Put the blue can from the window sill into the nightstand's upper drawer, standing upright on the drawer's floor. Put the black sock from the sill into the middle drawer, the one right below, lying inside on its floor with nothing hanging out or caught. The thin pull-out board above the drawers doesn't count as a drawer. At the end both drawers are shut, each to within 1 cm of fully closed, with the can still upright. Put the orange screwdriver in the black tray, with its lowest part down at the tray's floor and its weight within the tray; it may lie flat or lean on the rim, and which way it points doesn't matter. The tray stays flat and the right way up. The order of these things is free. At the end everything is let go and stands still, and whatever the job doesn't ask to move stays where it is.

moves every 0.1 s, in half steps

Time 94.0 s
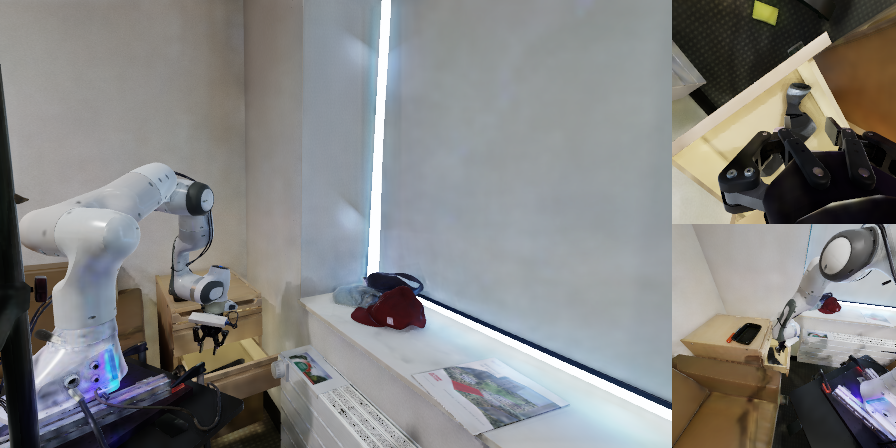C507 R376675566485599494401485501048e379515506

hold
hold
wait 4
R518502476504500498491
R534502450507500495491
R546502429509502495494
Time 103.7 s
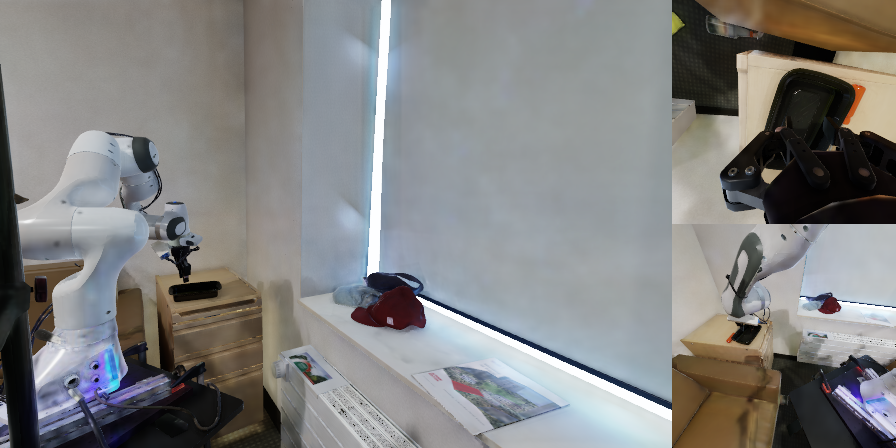C507 R334612609496597525434479572045e342488494

R441516578500514500500
R452516564500510500500
R452516564498510499500
R456518562498510499500
R457516561498510499500
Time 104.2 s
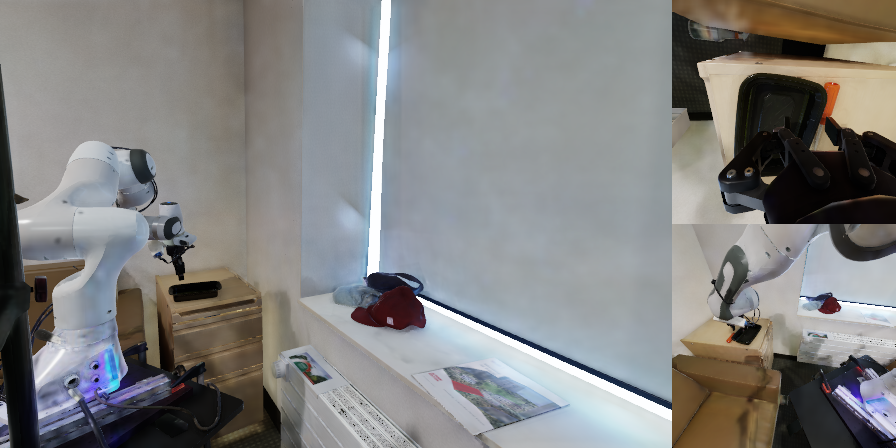C507 R325613619497596527441477577047e338497497

R460516558498510499500
R465516549498508499500
R476514535
R480514530498504499505
R484512526497502500505
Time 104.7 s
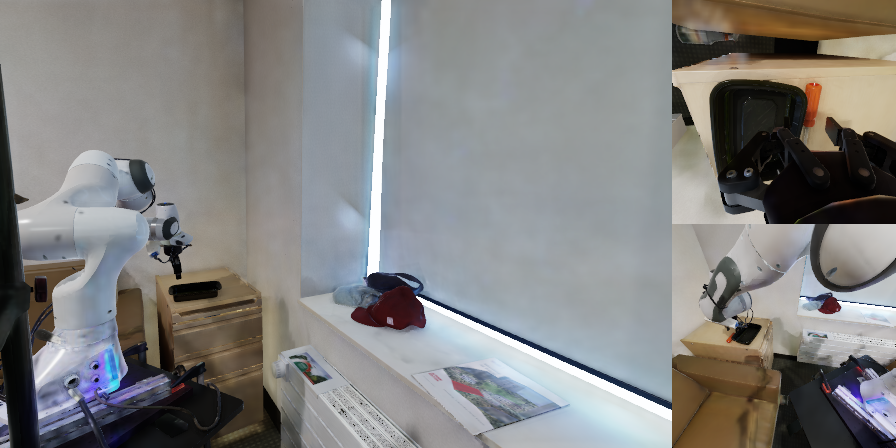C507 R320614625498596528445475580049e336504500

R484510523
R484510523496502499500
R485510521
R485510521496504499500
R486512520
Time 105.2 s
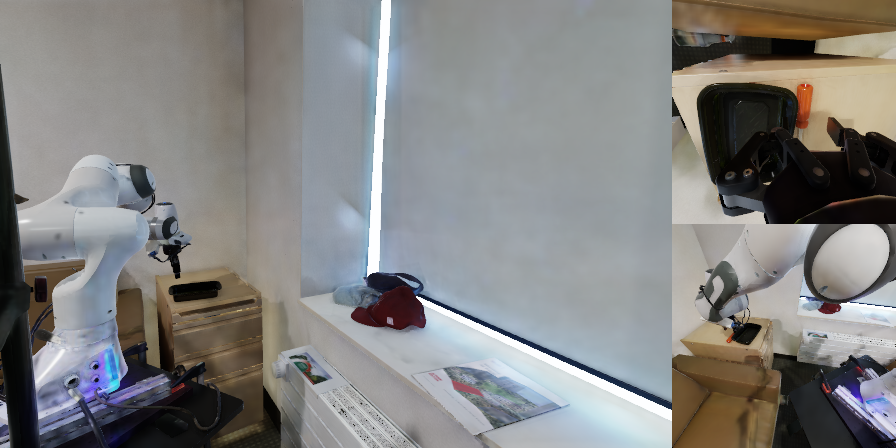C507 R317614629498596528447475581052e335509501

R490512515
R494512511
R496510507
R497510503
R496506505
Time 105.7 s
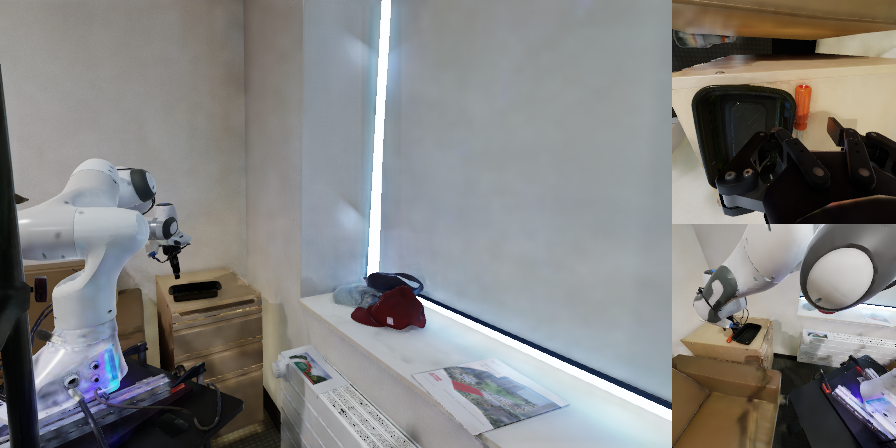C507 R317615630499596527447476582052e335512502

R496502505
R496500505
R499498502
hold
hold
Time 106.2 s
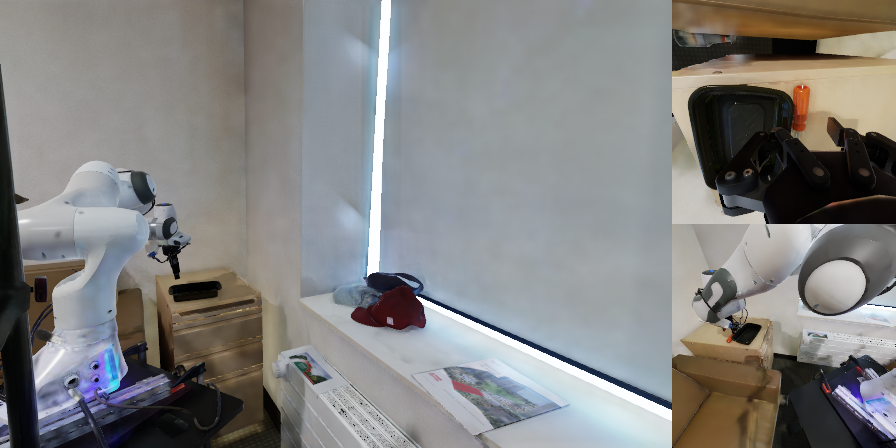C507 R316616631499596527447477581052e334514502

hold
R484502492505500491500
R463506485508502481500
R444510477513502469493
R432514472514502465493
R442514476513502469495
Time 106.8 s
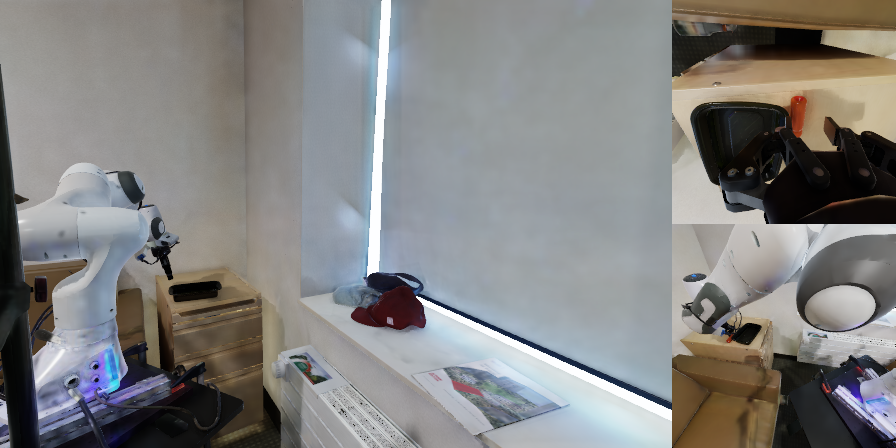C507 R308616628512594531445481581045e327516499

R461518481513502472500
R485522490512502473500
R495522496512502476500
R497518500509502479500
R499516504507500485500
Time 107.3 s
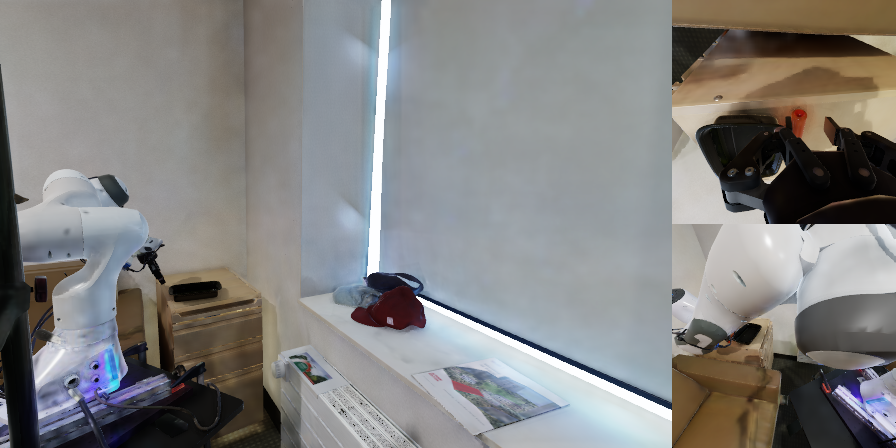C507 R302621625526590536443484581045e318521495

R502514507505500488500
R506514508505500491500
R508516509505500491500
R508516509505500491500
R505512507504500493500
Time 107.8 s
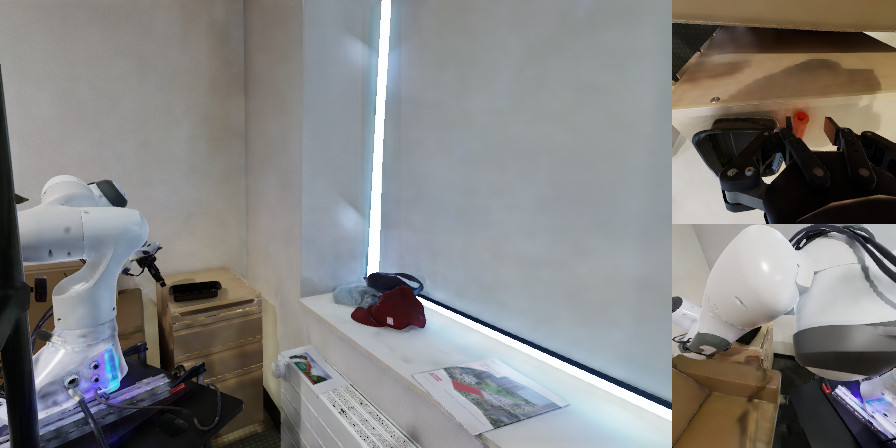C507 R303624625530588537443485581045e318525495

R502506504502500494500
R502500504
R502496504
R502496504
R503496503
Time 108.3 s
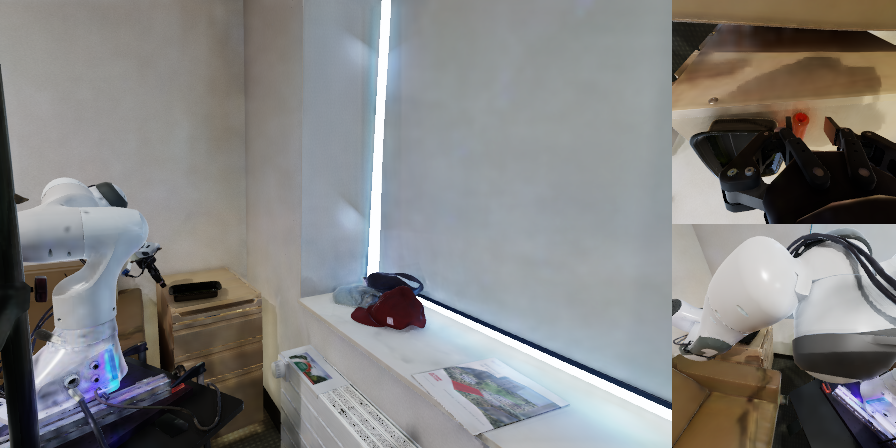C507 R303625626531587538443486581045e318527495

hold
hold
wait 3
R503510505
R508520509
R511532515
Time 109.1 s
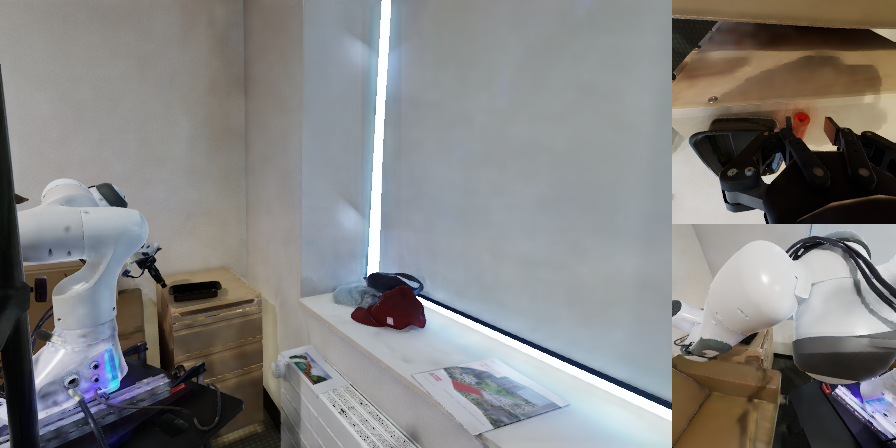C507 R304626626533587538443486581045e318528495

R515538520
R512530520
R511526522
R509520520
R507516519
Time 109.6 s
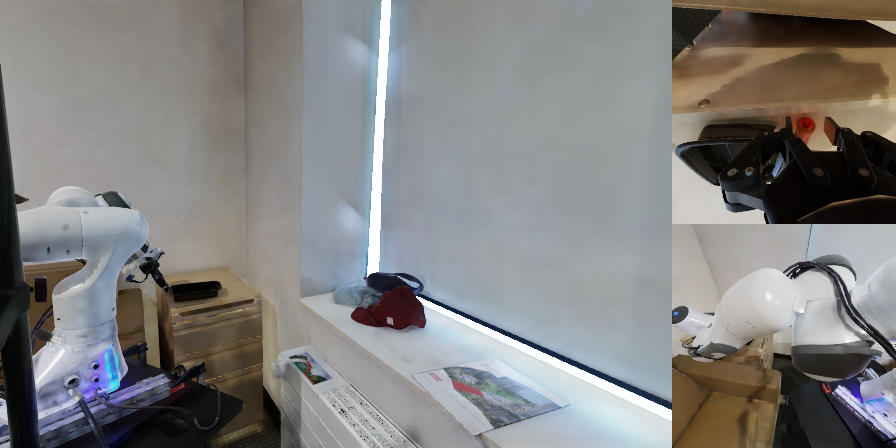C507 R307631628533586538443487581045e321534497

R509512518
R512508517
R508506515
R508504515
R510504513
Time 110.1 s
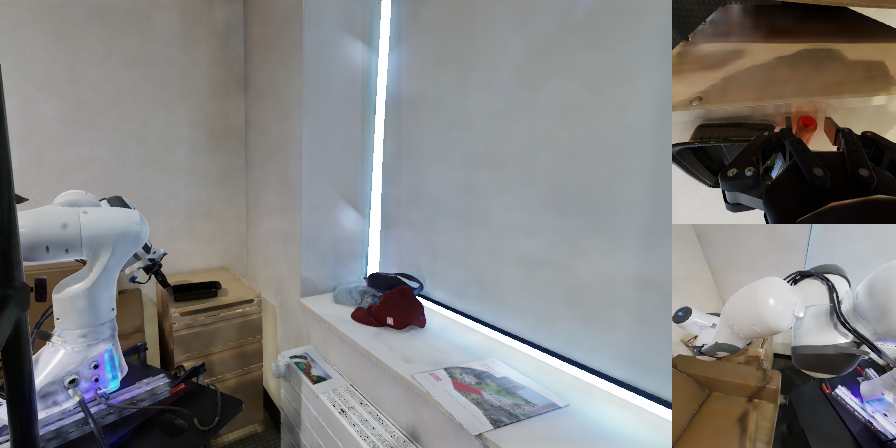C507 R309632630534586538443486581045e323537498

R507502511
R505502509
R502502507
R501502506
R499502504
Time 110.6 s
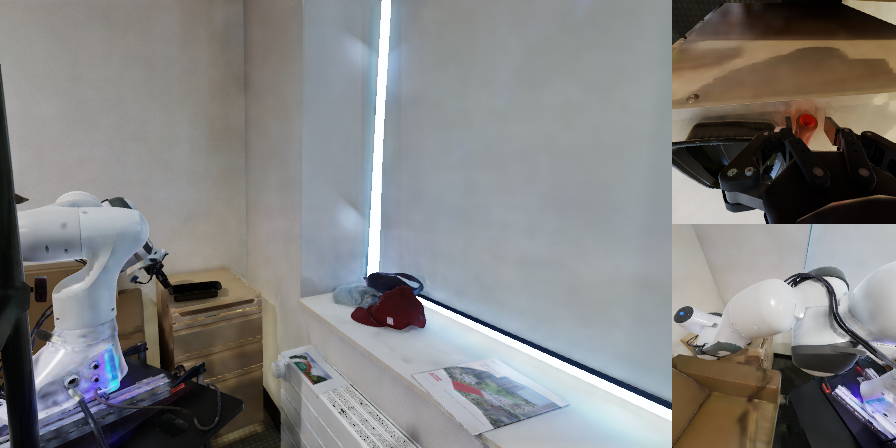C507 R310632631534586539443486581045e324538499

R499500504
hold
hold
hold
hold
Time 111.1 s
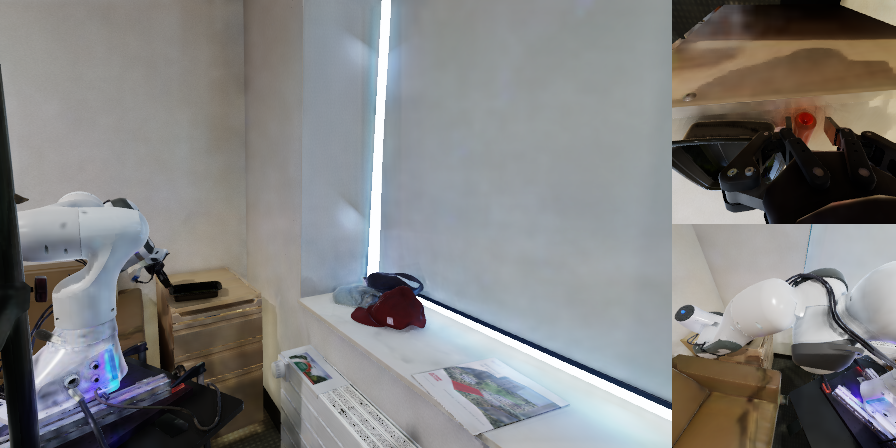C507 R310632632532587538443485581045e325539499

hold
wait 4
R495502496
R491504492
R485506490
R482508488
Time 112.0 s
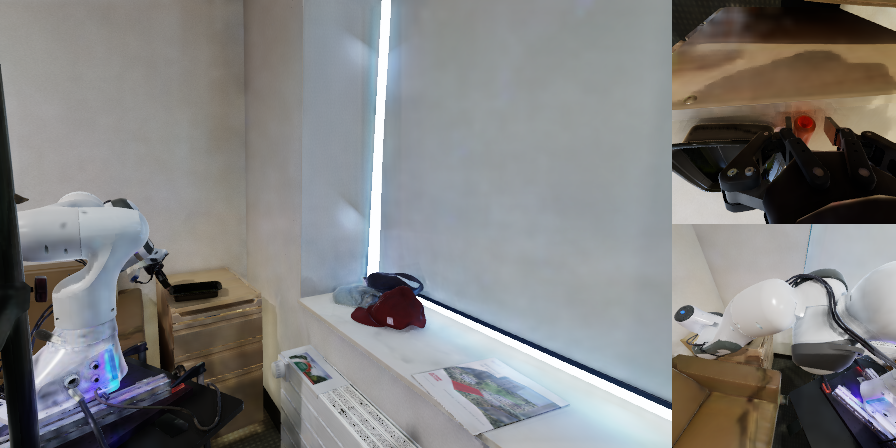C507 R308633631532587538442486580045e325539499

R485506487
R489504491
R495502493
R503502497
R507502501
R507502501
R513502503
R515502507
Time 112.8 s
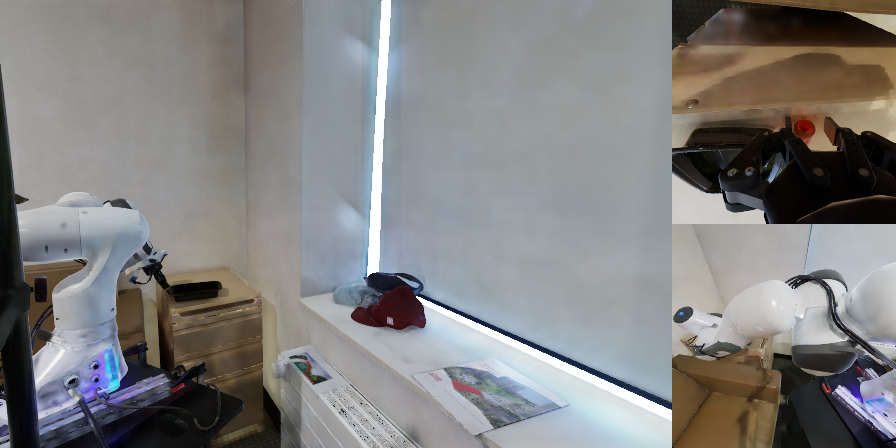C507 R308633631532587538442486580045e325539499

R513502506
R509500505
R505500504
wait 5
R505500504
R508500506
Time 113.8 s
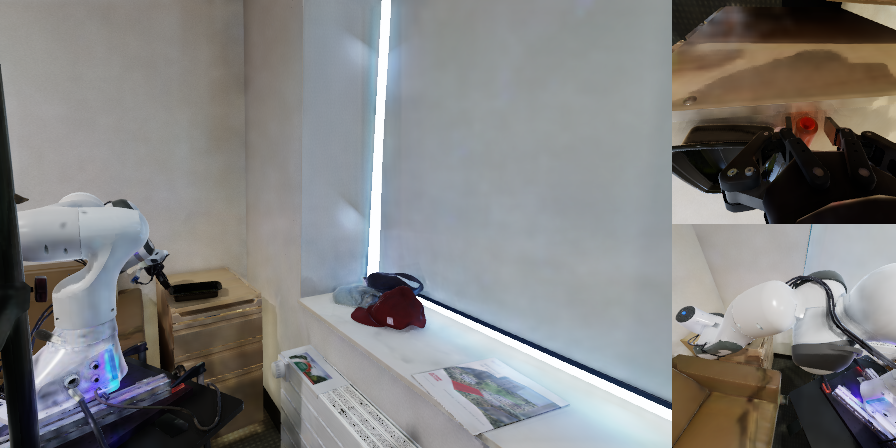C507 R309634631532587538443486581045e326540499

R508500506
R505500504
R503500503501500498460
R500500500501500498460
R500500500501500498460
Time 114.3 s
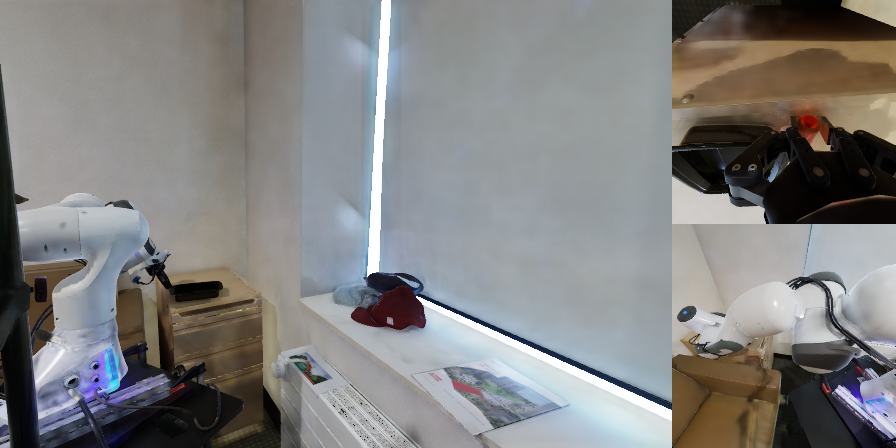C507 R310634632532587538443486581031e326540500

R500498500500500500469
R500498500501500498470
R500498500500500500470
R500498500500500500470
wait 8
R497480500
R499460502
R499440502
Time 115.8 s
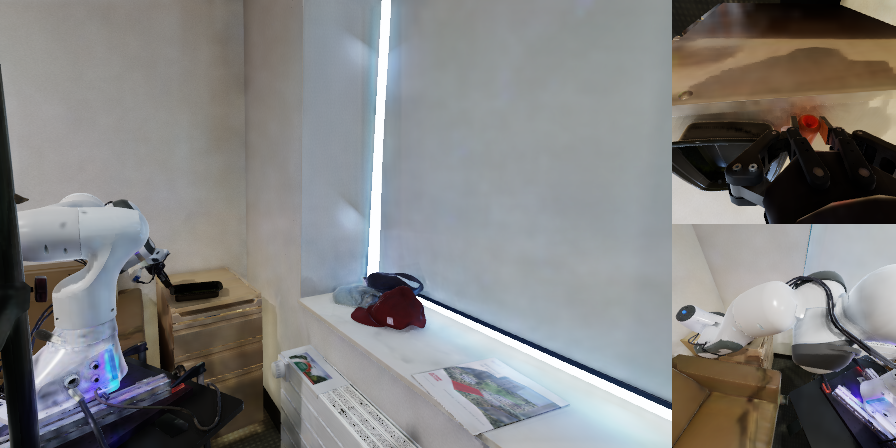C507 R310633633532586539442485580030e326540499

R498424499
R501420493
R503422487
R505446481493502499490
R507470479493502499490
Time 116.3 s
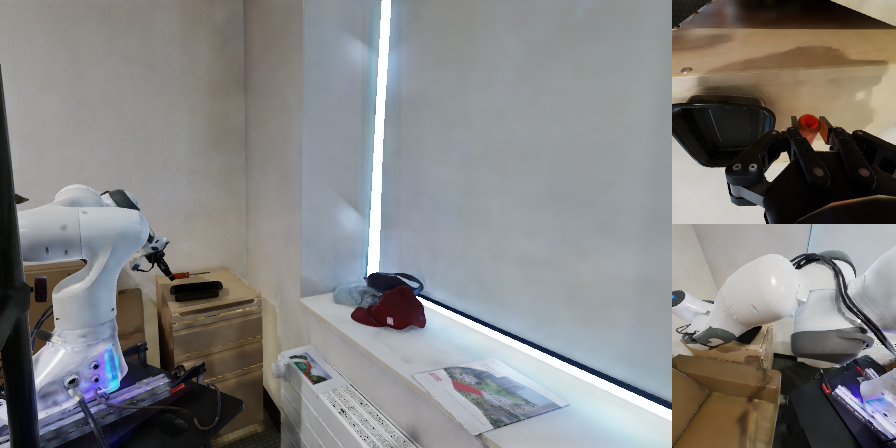C507 R309619635532586541442483580030e324532499

R508488478493500499490
R509498479
R508500481
R506496484
R503494487
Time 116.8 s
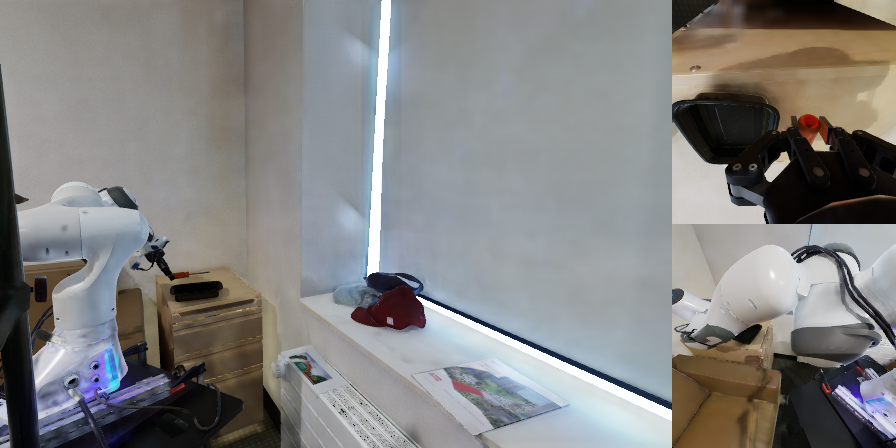C507 R310618634532586539442485580030e323530498

R503496490
R502500494
R501504496
R498506499
R497506503
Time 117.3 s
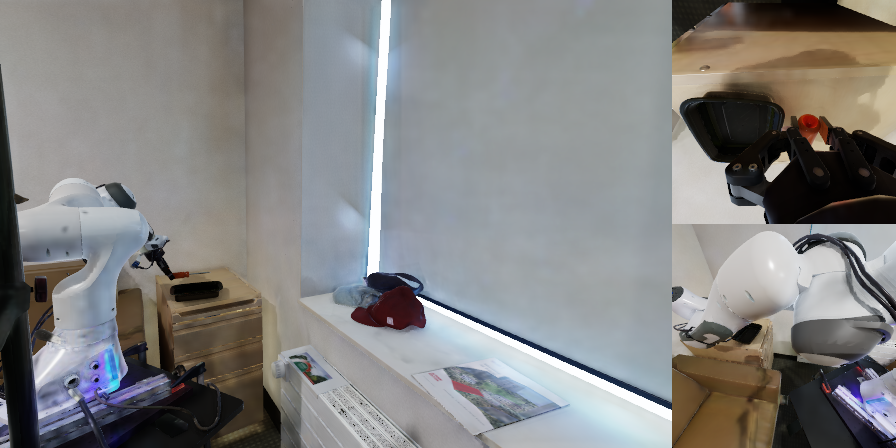C507 R310618632532587537443487581030e322527498

R498504506
R498500506
R499500507
R501500506
R502502504
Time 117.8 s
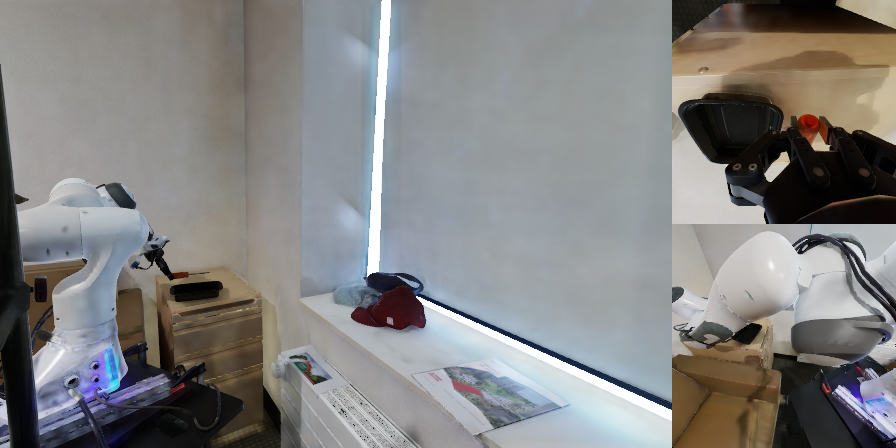C507 R310618632532587538442486581030e322527498

R502502504
R502502504
R502502504
R502502504
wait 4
R516500484500496500490
R535498464499494502490
R555496439495490503490
R569490414489490504490
